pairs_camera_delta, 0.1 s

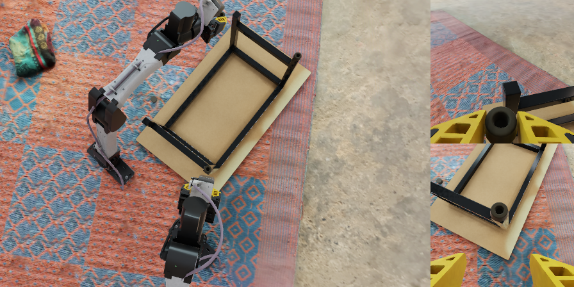R -37 132 1017, 15 -54 83, 97 22 -4, 55. L 16 -405 1131, 73 -49 47, 61 78 -13, 24. Camera 1366, 0 -18 -98

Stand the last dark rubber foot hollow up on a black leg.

R: position x=+0 y=+0 z=+0 rotation rx=+0.0 ry=+0.0 rz=-0.1 grip=+2 | L: position x=+6 y=+1 z=+3 rotation rx=-0.4 ry=+0.4 rz=+0.6 grip=-13
